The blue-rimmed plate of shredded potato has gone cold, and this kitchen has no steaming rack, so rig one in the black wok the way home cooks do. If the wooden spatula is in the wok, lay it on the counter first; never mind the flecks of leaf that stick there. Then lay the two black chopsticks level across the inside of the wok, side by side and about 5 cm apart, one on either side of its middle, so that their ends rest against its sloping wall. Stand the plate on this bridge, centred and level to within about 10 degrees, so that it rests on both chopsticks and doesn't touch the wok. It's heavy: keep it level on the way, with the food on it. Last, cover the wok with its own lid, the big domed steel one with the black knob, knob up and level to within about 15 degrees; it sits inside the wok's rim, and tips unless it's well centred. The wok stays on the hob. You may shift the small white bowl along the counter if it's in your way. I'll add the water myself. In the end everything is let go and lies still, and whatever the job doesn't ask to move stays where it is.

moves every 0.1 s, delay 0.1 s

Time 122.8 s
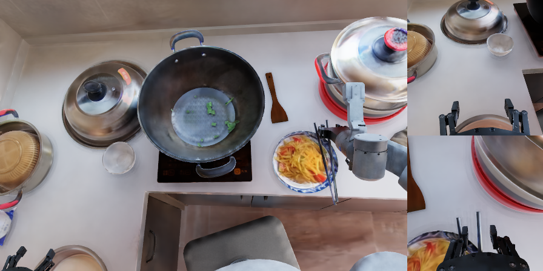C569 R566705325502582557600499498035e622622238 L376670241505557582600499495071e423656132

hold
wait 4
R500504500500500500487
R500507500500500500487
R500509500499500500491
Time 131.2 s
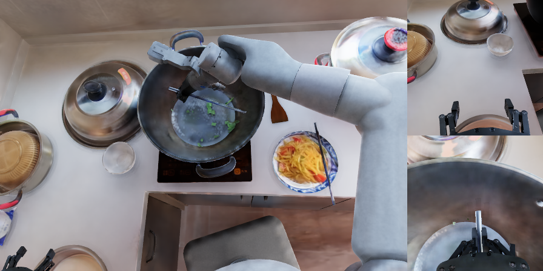C569 R455689352447582522538500592006e560620299 L376670241505557582600499495071e423656132

hold
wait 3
R500502499
R500504500
R500504500
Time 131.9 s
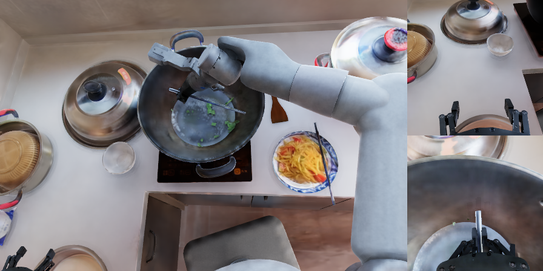C569 R455690352447582522538500593006e560621299 L376670241505557582600499495071e423656132

R500504500
R500504500
R501505500
R501505500
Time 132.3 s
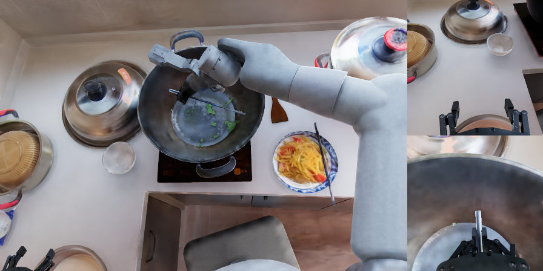C569 R455691351447582522538500593006e560621299 L376670241505557582600499495071e423656132

R501504500
R501504500
R501504501
R501505501
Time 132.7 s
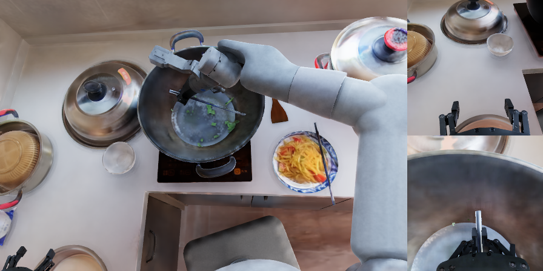C569 R455692351447582522538500593006e560622299 L376670241505557582600499495071e423656132

R500504500
R500504499
R501504500
R501503500
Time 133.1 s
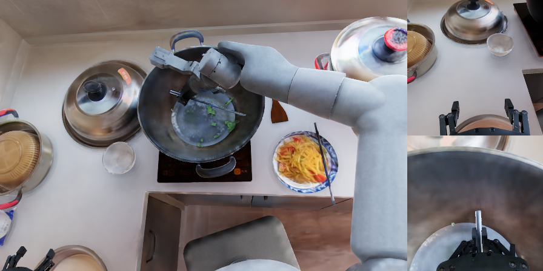C569 R455693351447582522538500593006e560622299 L376670241505557582600499495071e423656132

R501502500
R501501500500500500516
R501501500500500500516
R501501500500500500512
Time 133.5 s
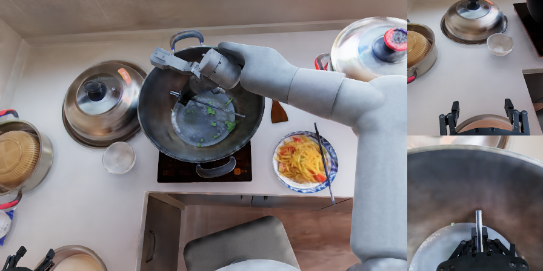C569 R455693351447582522538500593018e560622299 L376670241505557582600499495071e423656132

hold
hold
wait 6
R501499499499501501500e503502500
R504496497497504505500e513507498
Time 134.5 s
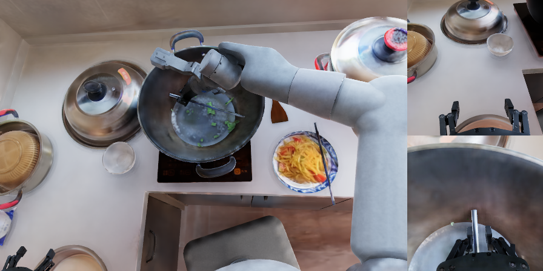C569 R456693351446582522538501592020e562623299 L376670241505557582600499495071e423656132

R510490495495508509500e527513495
R519483495494512512500e540519490
R529475495494515514500e550521483
R541468497495518515500e557520475
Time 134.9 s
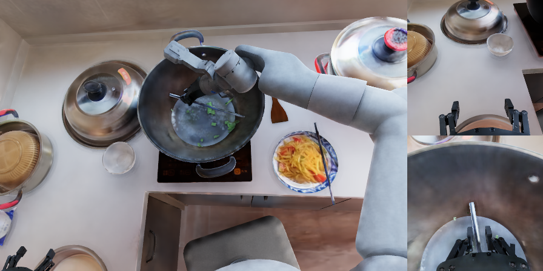C569 R463687349438574525552515584020e575629294 L376670241505557582600499495071e423656132

R554463499497520513500e560517467
R565461497499521509500e559512460
R572462493502520505500e556505454
R573465487504519501500e550497451
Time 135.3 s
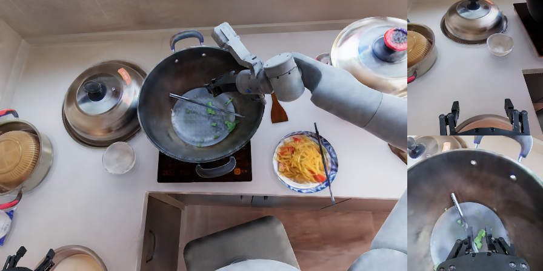C569 R488671348438566543572524565020e598633280 L376670241505557582600499495071e423656132

R569470482504517497500e542490452
R560476479504514494500e533486457
R548482479504511493500e524485463
R534488481504507493500e516486472
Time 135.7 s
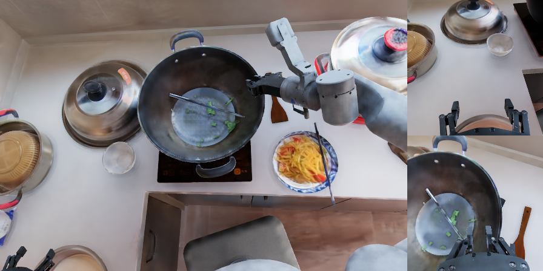C569 R514661341454567559586516549020e612630264 L376670241505557582600499495071e423656132

R520493488502504495500e509491483
R508497495e503496493
R502499499
hold
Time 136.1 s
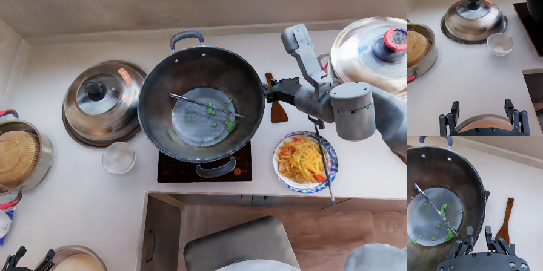C569 R519660338459568561588511546020e616627258 L376670241505557582600499495071e423656132

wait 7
R504507501500502500500e501499497
R517527503497507500500e504497491
R535555501494513498500e507493484
R550574495493517495500e508488480
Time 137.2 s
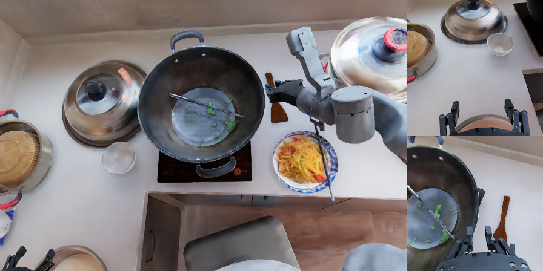C569 R526669340465569564592512537020e617624254 L376670241505557582600499495071e423656132

R559581485492518493500e507483480
R562577476493516492500e505478483
R559567470494513491500e502475487
R548551470495509492500e500478493
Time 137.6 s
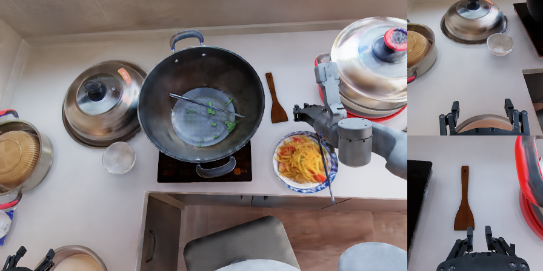C569 R552699332490576565599503512020e619617248 L376670241505557582600499495071e423656132

R530531478497505495500e499486496
R513514489498502497500e500495499
R503504496
hold
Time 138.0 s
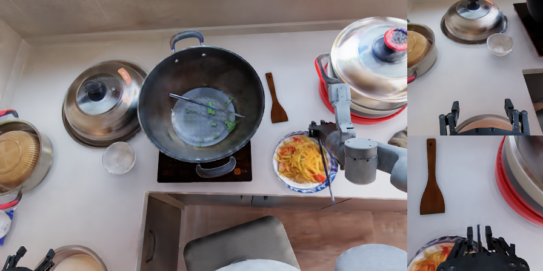C569 R558705328494577564600500509020e619613246 L376670241505557582600499495071e423656132

hold
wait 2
R500504500
R500507500
R500508500
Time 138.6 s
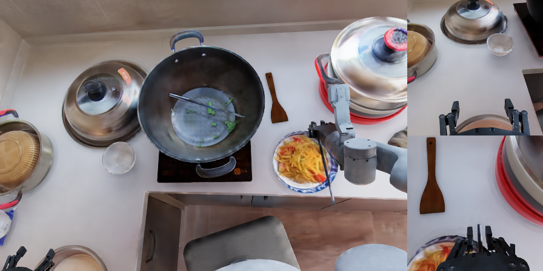C569 R557706328494577563600500509020e619614247 L376670241505557582600499495071e423656132

R501507500
R501506500
R500506500
R500506500
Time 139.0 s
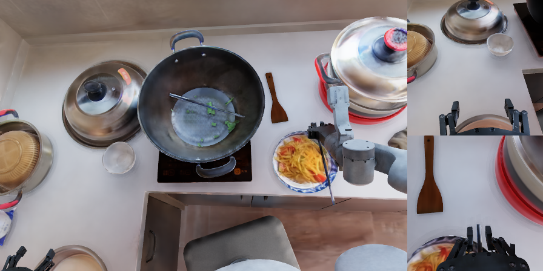C569 R558708328495577563600500509020e619615247 L376670241505557582600499495071e423656132

R500504500
R500503500
R500504501
R501505501
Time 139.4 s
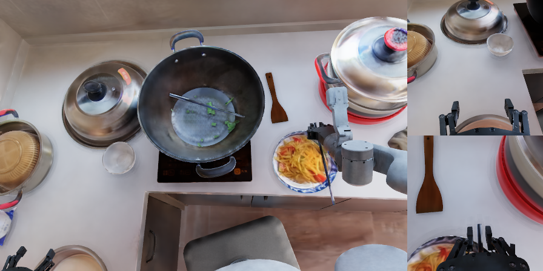C569 R558709328495577563600500509020e619616248 L376670241505557582600499495071e423656132

R500504500
R500504500
R500504500
R500504500
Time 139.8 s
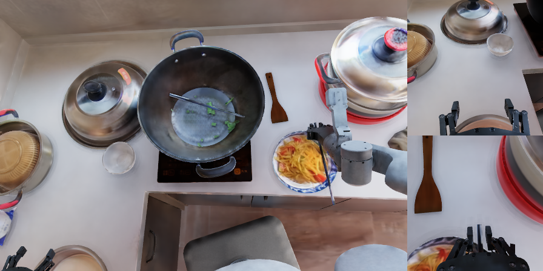C569 R558710328495577563600500509020e619617248 L376670241505557582600499495071e423656132

R500504500
R501505500
R501505500
R500504500
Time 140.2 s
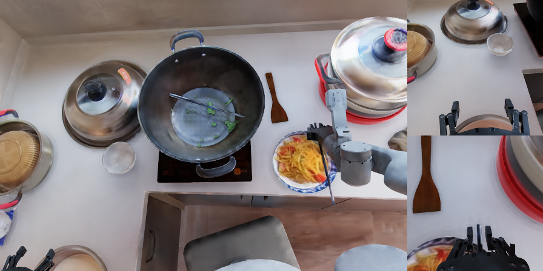C569 R558712328495577563600499509020e619618249 L376670241505557582600499495071e423656132

R499503500
R500502500
hold
R501501500500501500481
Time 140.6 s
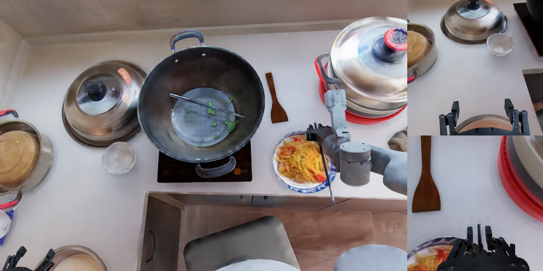C569 R558712328494577563600500509020e619618249 L376670241505557582600499495071e423656132

R501501500500501500480
R500501500500500501490
R500501500500500500495
R501501500500500500495
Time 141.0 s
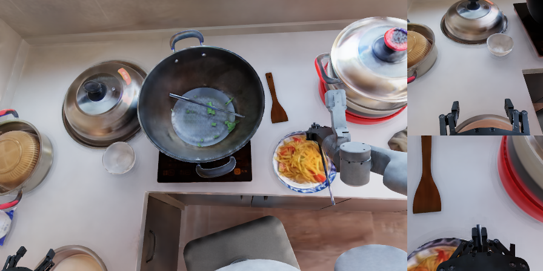C569 R558712329495577564600500509006e619618249 L376670241505557582600499495071e423656132

R500501499500500500495
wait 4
R498494502499499501495e500497498
R492476508498497503495e501490493
R484451515498495507495e502484486
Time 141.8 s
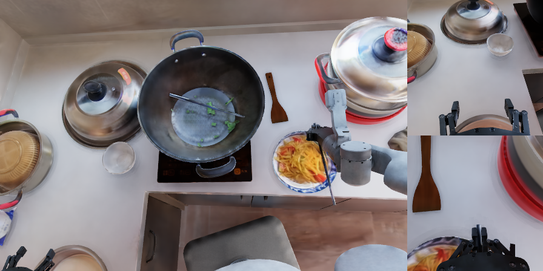C569 R557711328492580560599502510006e619616247 L376670241505557582600499495071e423656132

R477429519500493510495e503481479
R475421512501492512495e503483474
R476428504502492512495e503488474
R485449502503494508495e502494481
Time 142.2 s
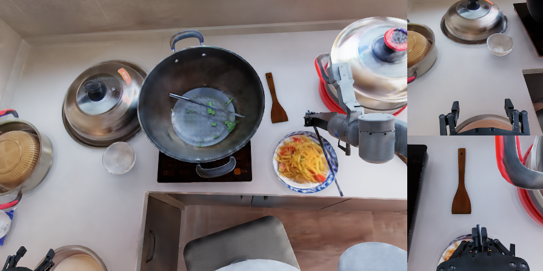C569 R546683329471579554596520522006e620611240 L376670241505557582600499495071e423656132

R494474503503498503495e501498492
R498489503
R499494503
R499495503
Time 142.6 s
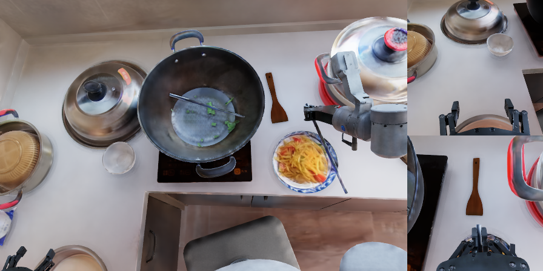C569 R545680329470578555595521523006e620610237 L376670241505557582600499495071e423656132

R499495503
R499495503
R499497502
R500498501
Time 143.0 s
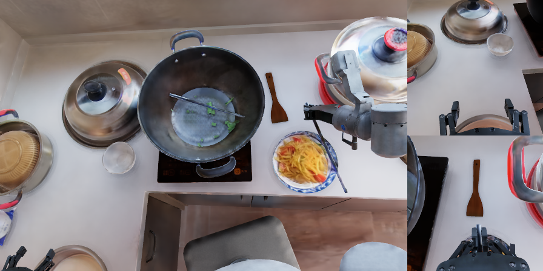C569 R545679330470578555595521523006e620610237 L376670241505557582600499495071e423656132

hold
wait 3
R497499503501499501495e500503502
R488496509502497503495e501511509
R474493517503494506495e500522519
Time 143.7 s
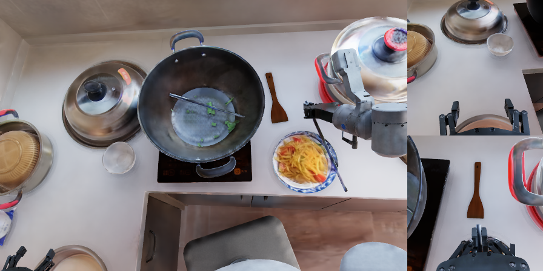C569 R543678332468576556594522525006e620613240 L376670241505557582600499495071e423656132

R460488525504491509495e498530530
R448483529505488510495e493532540
R437477531507485508495e485530549
R427472529509483506495e477522556
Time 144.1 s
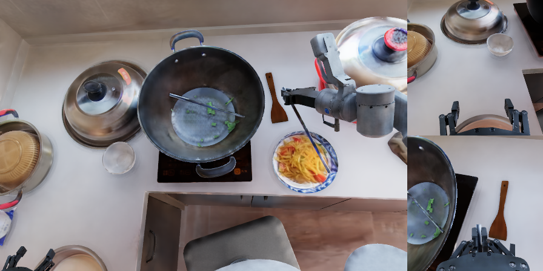C569 R520670344448566554584530545006e615623257 L376670241505557582600499495071e423656132

R421468525510481503495e469512559
R419464519511480499495e462499559
R422461514513481496495e457486554
R429462510514483493495e456477546
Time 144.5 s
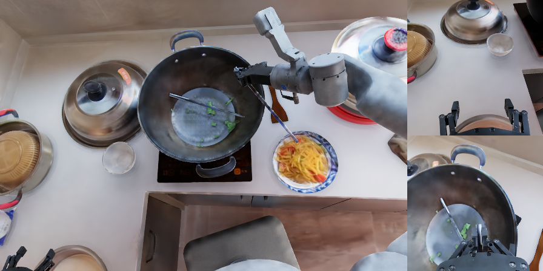C569 R492658351436559549570521568006e603624275 L376670241505557582600499495071e423656132

R440465506513485491495e458472536
R452469504512488491495e463471526
R466476503510492492495e471475517
R480486501506496495495e482484509
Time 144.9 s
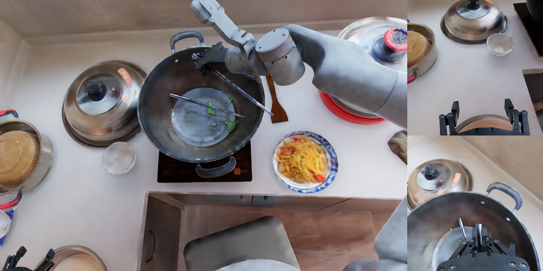C569 R472646353435559548559500581006e590615287 L376670241505557582600499495071e423656132

R491495500502498498495e492493504
R498500501
hold
hold
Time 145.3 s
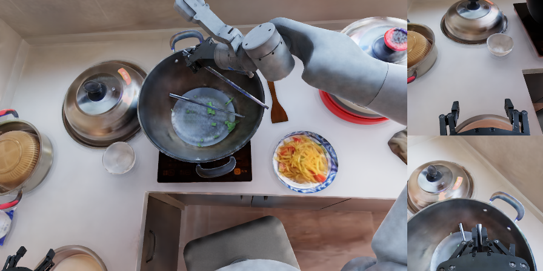C569 R470644353435559548557498582006e586613289 L376670241505557582600499495071e423656132

R499502499
R499502499
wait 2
R496506499500499499495e496503503
R485521498500496496495e486511510
R471541495498492493495e473524517
R461559489496490491495e462537521
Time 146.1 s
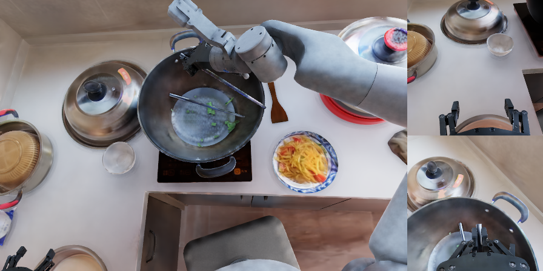C569 R462655352436564543550493586006e578620293 L376670241505557582600499495071e423656132

R457571483493490491495e457548518
R458576477491491493495e456555511
R464573474490493494495e461555503
R474562474490496495495e469546498
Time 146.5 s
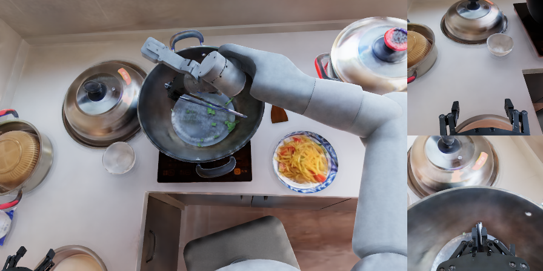C569 R449680345440574530540495592006e565634297 L376670241505557582600499495071e423656132

R484539482493498498495e481530496
R494517492496499500495e493513497
R499504498
hold
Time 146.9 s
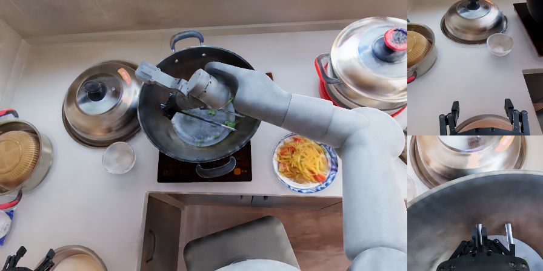C569 R445690341441577524538500592006e559644296 L376670241505557582600499495071e423656132

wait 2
R500502500
R500504500
R500505500
R500505499e502492502
R500504500e502490503
